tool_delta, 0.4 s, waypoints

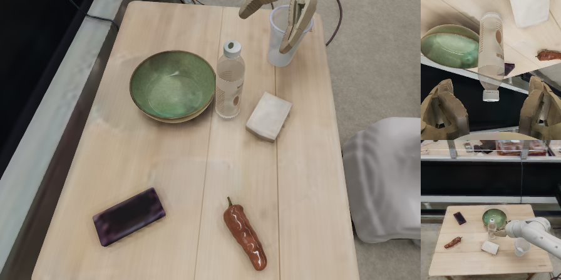R 98 355 414, -55 71 -44, 63 0 -78, 99. Camera 554, 0 89 46, 100 0 0

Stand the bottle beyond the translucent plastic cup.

R499500601500500500501
